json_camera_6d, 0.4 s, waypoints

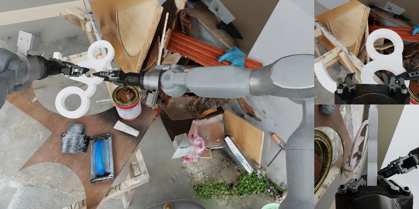R -225 -108 732, -98 -12 17, -13 -26 -96, 20. L -286 -138 734, 28 -18 94, 92 32 -21, 66. Camera 798, 0 -49 -87
{"right": {"position": [-0.225, -0.108, 0.732], "rotation": [-0.163, 0.957, -0.242, -0.135, -0.264, -0.955], "gripper": 0.020}, "left": {"position": [-0.286, -0.138, 0.734], "rotation": [0.261, -0.930, -0.259, 0.924, 0.319, -0.212], "gripper": 0.066}}

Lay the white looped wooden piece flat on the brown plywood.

{"right": {"position": [-0.225, -0.108, 0.732], "rotation": [-0.163, 0.957, -0.242, -0.134, -0.264, -0.955], "gripper": 0.000}, "left": {"position": [-0.285, -0.135, 0.751], "rotation": [0.260, -0.931, -0.257, 0.925, 0.316, -0.210], "gripper": 0.065}}
